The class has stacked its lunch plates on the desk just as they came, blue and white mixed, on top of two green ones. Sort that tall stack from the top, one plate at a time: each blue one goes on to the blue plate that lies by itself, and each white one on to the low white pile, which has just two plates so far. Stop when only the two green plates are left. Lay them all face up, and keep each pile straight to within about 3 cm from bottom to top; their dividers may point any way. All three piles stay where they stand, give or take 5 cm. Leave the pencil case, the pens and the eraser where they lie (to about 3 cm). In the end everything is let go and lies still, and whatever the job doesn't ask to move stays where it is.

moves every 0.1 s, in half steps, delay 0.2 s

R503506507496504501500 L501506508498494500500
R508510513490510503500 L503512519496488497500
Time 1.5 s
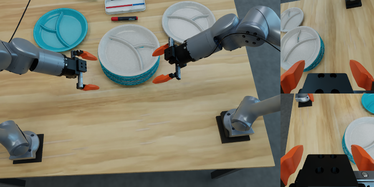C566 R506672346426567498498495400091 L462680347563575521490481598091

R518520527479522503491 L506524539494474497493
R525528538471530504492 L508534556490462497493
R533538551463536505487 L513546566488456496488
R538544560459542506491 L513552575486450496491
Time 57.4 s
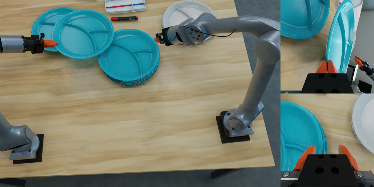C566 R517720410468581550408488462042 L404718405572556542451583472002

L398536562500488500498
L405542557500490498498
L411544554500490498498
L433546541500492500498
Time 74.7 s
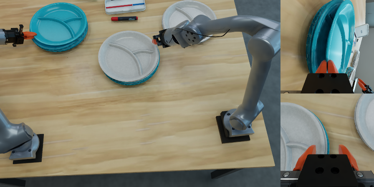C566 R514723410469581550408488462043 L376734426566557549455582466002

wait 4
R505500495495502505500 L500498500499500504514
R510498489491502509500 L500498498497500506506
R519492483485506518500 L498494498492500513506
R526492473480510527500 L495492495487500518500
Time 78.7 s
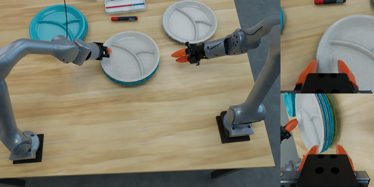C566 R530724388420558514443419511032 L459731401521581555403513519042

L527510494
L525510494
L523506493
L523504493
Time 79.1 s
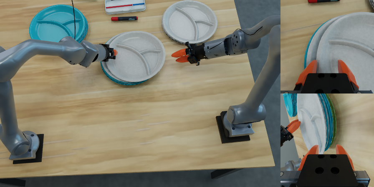C566 R530724388420558514443419511032 L465732400522581555403513519042

L519502495
L515502496
L504488499
L494476499
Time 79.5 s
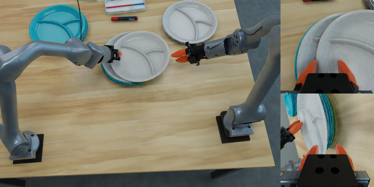C566 R530724388420558514443419511032 L469733400522581555403513519042

L477466505
L460464510
L433474517
L413484518
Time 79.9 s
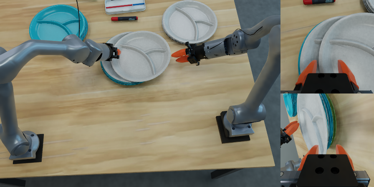C566 R530724388420558514443419511032 L465727400522581555403513520042

L415490518
L427492516
L458496508
L483498504
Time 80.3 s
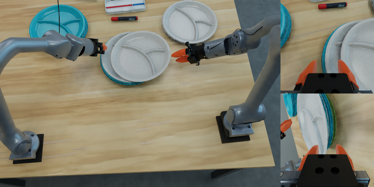C566 R530724388420558514443419511032 L450725403522581555403513520042

hold
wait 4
R489506505502502500500
R480512511504502499500
R473518506502500498492
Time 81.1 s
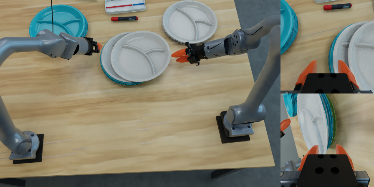C566 R529724389420558516443418511032 L448724403521581555403512519042

R469522504500498500492
R474520498498498500483
R480516499498500500487
R488508500500500500482
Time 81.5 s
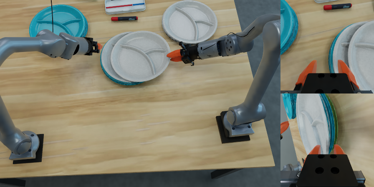C566 R524728390420558516442419510019 L448724403521581555403512519042

R494504499500498500487
R498502500
hold
hold
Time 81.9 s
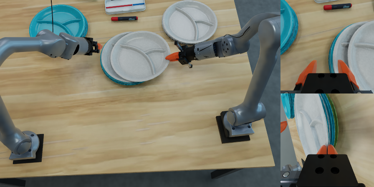C566 R522729390420558516442419510002 L448724403521581555403512519042

hold
R502496498
R504492499498502502498
R510480501499502504498
R516470504501502506498
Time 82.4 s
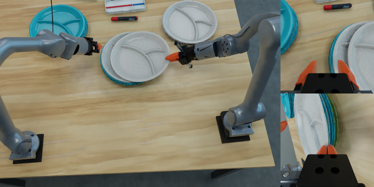C566 R522729390420558515443419511002 L448724403521581555403512519042

R531464521501506506498
R548464533501508504498
R569468556504512503498
R582474573504514503498
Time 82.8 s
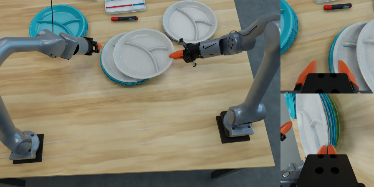C566 R528724392419556516446417513002 L448724403521581555403512519042

R593482582502516502498
R599488587500518500498
R599496587500518500498
R597502585500516500498
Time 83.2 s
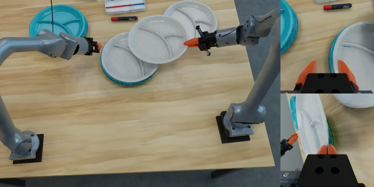C566 R546720407420555525447417517002 L448724403521581555403512519042

R595516582500516500498
R595524582502516500498
R588534575500516500498
R581538570500514500498
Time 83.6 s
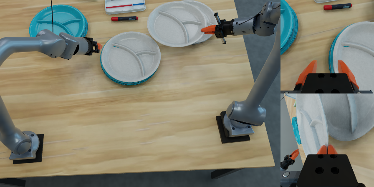C566 R565723424424555533449417522002 L448724403521581555403512519042

R559540553500510500498
R543542539500508500498
R517536523
R500532514
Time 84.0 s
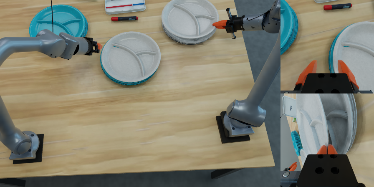C566 R578731435426555539451417526002 L448724403521581555403512519042

R489520508
R487512506
R489504505
R492500503
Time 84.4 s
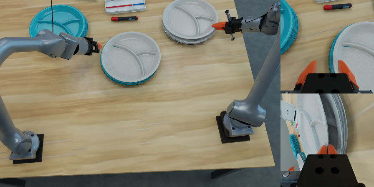C566 R577736438427555539451417527002 L448724403521581555403512519042

R496498501
hold
hold
R502496502
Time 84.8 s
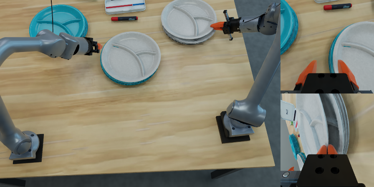C566 R576736438427555539451417527002 L448724403521581555403512519042

R502496502
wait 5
R500500500499500496514 L520510499
R500500498495500491506 L539518498500498502500
R498496498492500487505 L539530494
R502494498491500480500 L529538494
R509488495489498476508 L517534494
R516486490487498476506 L511524494
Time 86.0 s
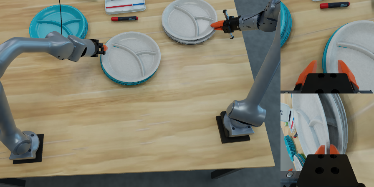C566 R577736437433564536444424531010 L454729403520581556402512518042

R526478488493498481506 L513512496
R533472483494500485500 L517508494
R530470474497500493505 L523504495
R519470468 L525502494
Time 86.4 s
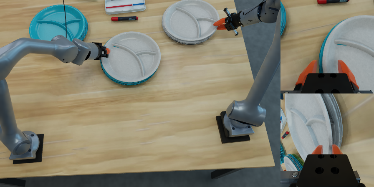C566 R582732434442576530433435536019 L456732403520581555402512518042

R485476451501494504505 L529504492
R453480437503490507500 L531508492
R422486424503486508500 L532510490
R401490419505484511500 L530512488
